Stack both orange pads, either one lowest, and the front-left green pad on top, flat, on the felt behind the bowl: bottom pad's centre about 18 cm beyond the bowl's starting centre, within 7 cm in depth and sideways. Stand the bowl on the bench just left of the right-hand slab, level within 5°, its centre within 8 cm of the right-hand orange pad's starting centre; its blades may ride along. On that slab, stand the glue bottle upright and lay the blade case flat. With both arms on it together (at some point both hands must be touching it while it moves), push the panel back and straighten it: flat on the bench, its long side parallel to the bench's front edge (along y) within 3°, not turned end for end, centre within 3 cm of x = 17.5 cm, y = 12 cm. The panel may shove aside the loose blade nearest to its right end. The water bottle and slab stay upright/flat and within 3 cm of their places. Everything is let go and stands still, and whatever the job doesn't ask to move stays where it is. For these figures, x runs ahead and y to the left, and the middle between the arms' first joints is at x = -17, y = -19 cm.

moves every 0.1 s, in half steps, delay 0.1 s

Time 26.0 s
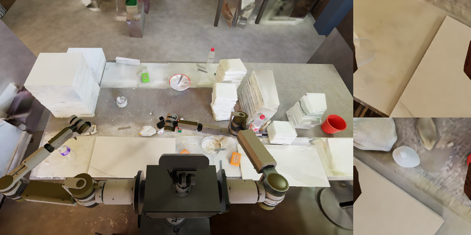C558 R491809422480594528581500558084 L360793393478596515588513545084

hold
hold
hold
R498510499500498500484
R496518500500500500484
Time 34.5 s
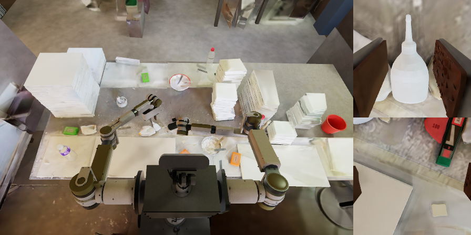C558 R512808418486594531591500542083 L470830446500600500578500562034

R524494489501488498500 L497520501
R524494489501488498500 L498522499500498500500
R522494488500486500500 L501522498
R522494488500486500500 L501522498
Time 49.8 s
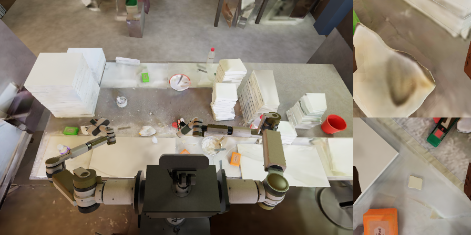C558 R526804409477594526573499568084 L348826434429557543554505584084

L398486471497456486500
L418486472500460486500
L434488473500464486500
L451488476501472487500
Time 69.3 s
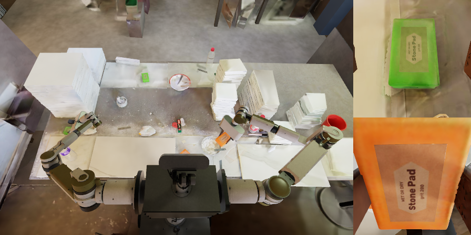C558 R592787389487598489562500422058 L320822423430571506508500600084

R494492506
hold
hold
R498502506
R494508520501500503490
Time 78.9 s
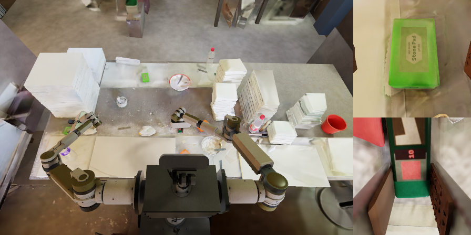C558 R524841430500600500600500509026 L320822423430571506508500600084

R500500500500500500475
R500480500
R500462500
R522442495500512500490
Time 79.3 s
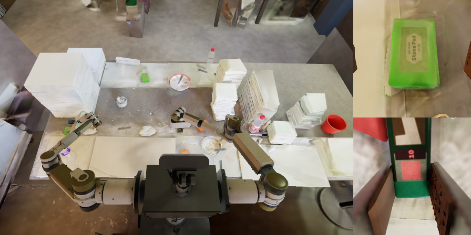C558 R524839429500600500600500509026 L320822423430571506508500600084

R544430487500522500490
R566432482500528500490
R575438479503534499490
R579440476503536499490
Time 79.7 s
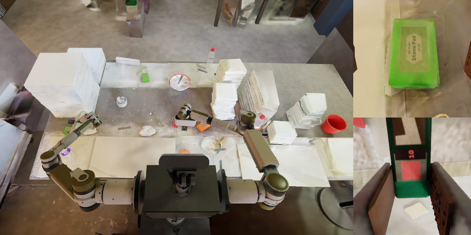C558 R533825425500600500600500490026 L320822423430571506508500600084

R578440474500536500490
R577440475500536500490
R577440475500536500490
R577440475500536500490
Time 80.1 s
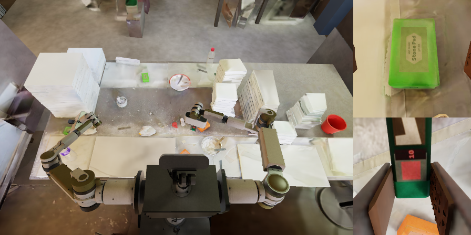C558 R549812419500600500593500462026 L320822423430571506508500600084

R577440475500536500490
R577440475502536501490
R577438475503536499490
R578438474501536498490
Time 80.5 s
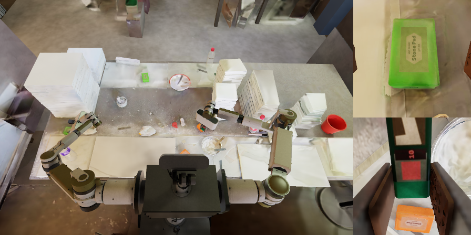C558 R565799412499600500578501438026 L320822423430571506508500600084

R575440474500536500490
R568446479500536500490
R559452481500536500490
R532472490502520501490
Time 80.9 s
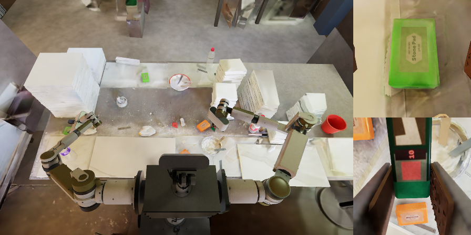C558 R580787406500600500558500418026 L320822423430571506508500600084

R510492499
hold
hold
hold
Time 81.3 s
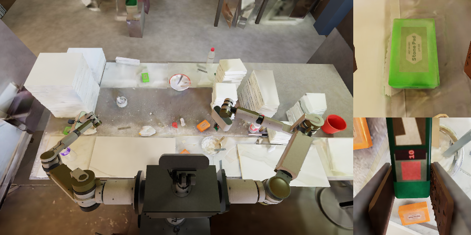C558 R583785406499600501553501415026 L320822423430571506508500600084

R512512500499504502490
R545546500497514505490
R589586490497528508490
R633618473497538508490
R667632449495544504490
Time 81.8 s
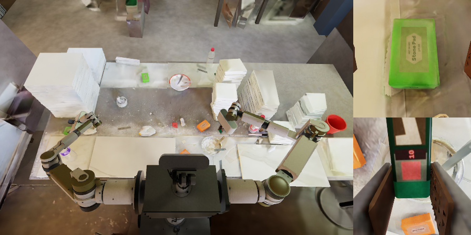C558 R596798405494600500540503409026 L320822423430571506508500600084

R688632423497546498490
R687616403497540493490
R672590396496534491490
R639562408496526491490
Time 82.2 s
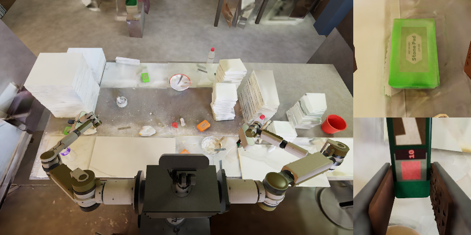C558 R633823389496600501511502401026 L320822423430571506508500600084

R587534437497514493490
R533512474499506497490
R506502494
hold
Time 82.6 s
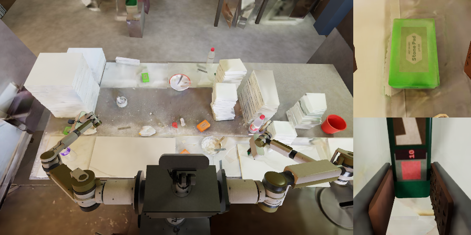C558 R649829379499600500501500400026 L320822423430571506508500600084

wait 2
R500508500
R500514500
R498516499
R500516500
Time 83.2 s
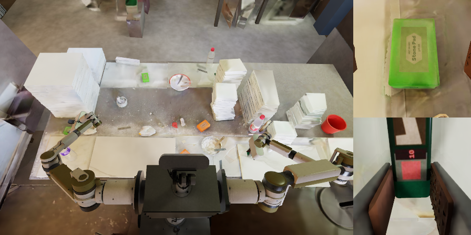C558 R648831379499600501501501400026 L320822423430571506508500600084

R501518498
R500520500
R498516499
R498512499
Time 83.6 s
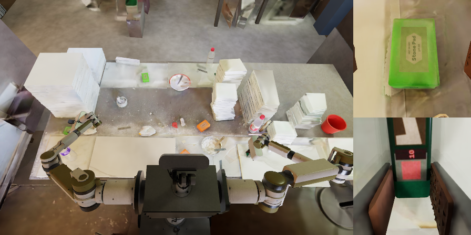C558 R648835379499600501501501400026 L320822423430571506508500600084

R501508498
hold
R500502500500500500524
R499500502500500500524
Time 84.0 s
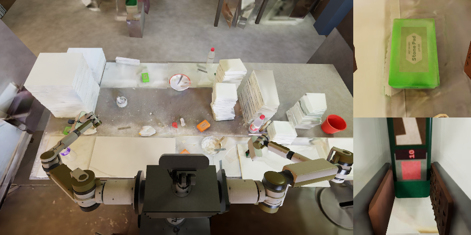C558 R648836379499600500501500400031 L320822423430571506508500600084

R500500500500500500513
hold
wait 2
R500478500
R500456500
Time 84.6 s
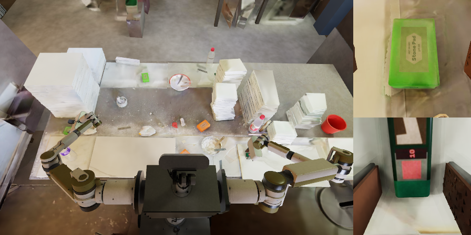C558 R648836379499600500501500400049 L320822423430571506508500600084

R468440513498486496535
R435430520494472494535
R416428528495466497513
R413430530495464497500
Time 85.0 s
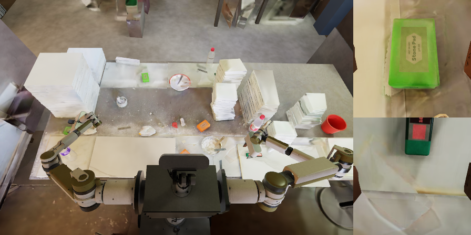C558 R640823381503600497514496401084 L320822423430571506508500600084

R411432529494464494500
R409432528494464494500
R406432528493462496500
R409432528493464496500
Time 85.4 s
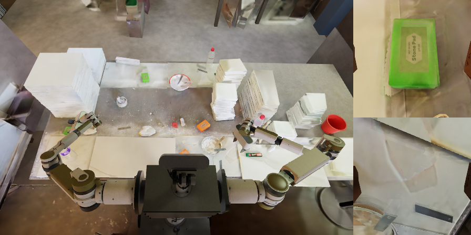C558 R622808385509599492541489409084 L320822423430571506508500600084

R409430528494464494500
R410432526494464494500
R407432527493464496500
R410430526493464496500
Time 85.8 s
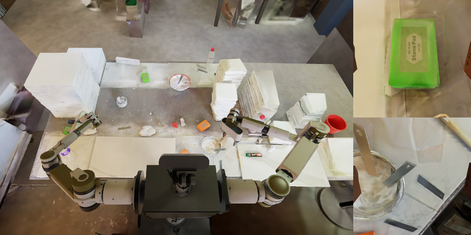C558 R603794390516598490563482424084 L320822423430571506508500600084

R420438522494464494500
R431446520494464494500
R459472512497480498500
R488494504
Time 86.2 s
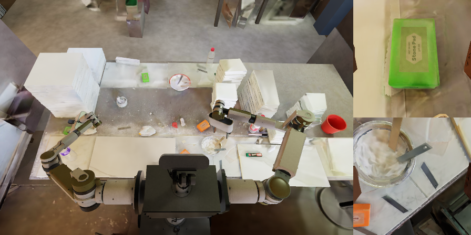C558 R588782395523597490579476443084 L320822423430571506508500600084

hold
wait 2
R489514507500494500500
R461548528498482496500
R425588540493468493500
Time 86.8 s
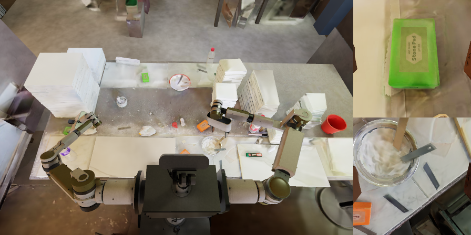C558 R585784397524597491581475447084 L320822423430571506508500600084

R399616533490460494500
R390624513490458494500
R400606494490464494500
R432568488493476496500
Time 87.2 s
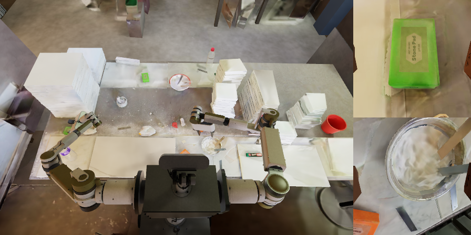C558 R565807403531595493591468475084 L320822423430571506508500600084

R470528491497490498500
R493506496
hold
hold
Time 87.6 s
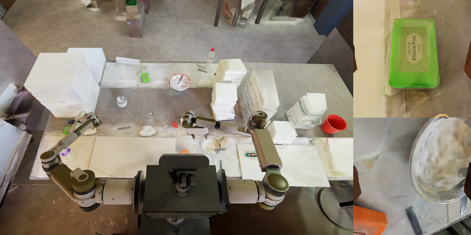C558 R559813402534594493592466482084 L320822423430571506508500600084

hold
R502508497500500500460
R504516493500500500460
R505520492500500500476
R506520490500500500490
